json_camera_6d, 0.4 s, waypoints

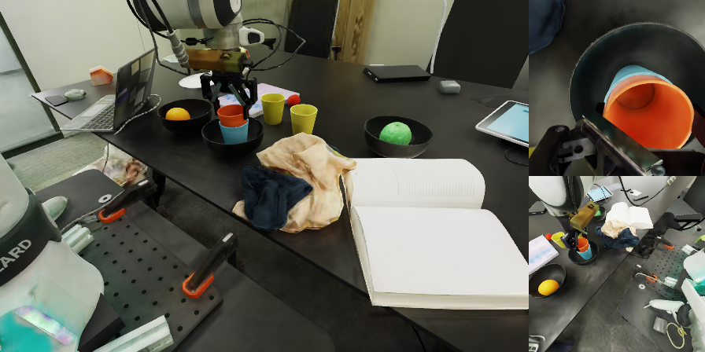R -85 -160 736, 3 78 63, -94 -19 28, 78. Camera 419, -2 -80 -60
{"arm": {"position": [-0.085, -0.160, 0.736], "rotation": [-0.335, 0.598, -0.729, -0.942, -0.186, 0.280], "gripper": 0.078}}

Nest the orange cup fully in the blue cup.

{"arm": {"position": [-0.083, -0.147, 0.753], "rotation": [-0.336, 0.595, -0.730, -0.941, -0.190, 0.279], "gripper": 0.038}}
